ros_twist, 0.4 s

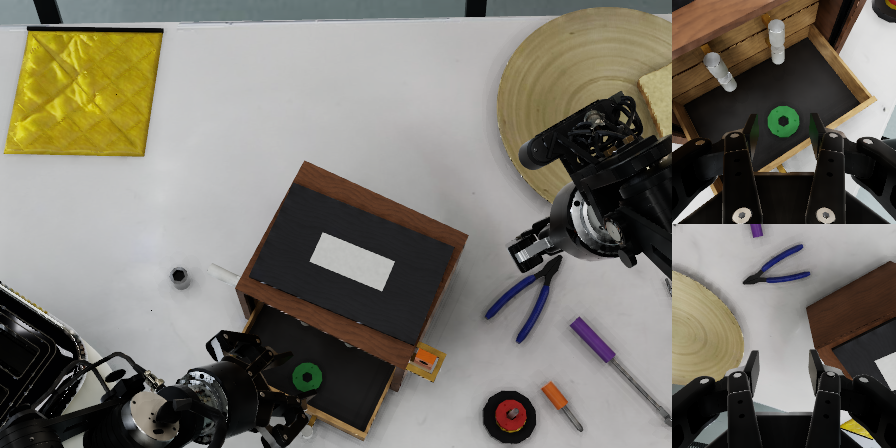R 423 -215 216, 23 13 -96, -49 87 0, 47. L 313 45 63, 31 -54 -79, -87 -49 0, 47. Camera 101 5 1175, 33 -1 -94, -3 -100 0

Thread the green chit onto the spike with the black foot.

right_twist: {linear: {x: 0.000, y: 0.000, z: 0.000}, angular: {x: 0.00, y: 0.00, z: 0.00}}
right_gripper: {position: 0.048}
left_twist: {linear: {x: 0.003, y: -0.004, z: -0.001}, angular: {x: 0.00, y: 0.00, z: -0.01}}
left_gripper: {position: 0.048}
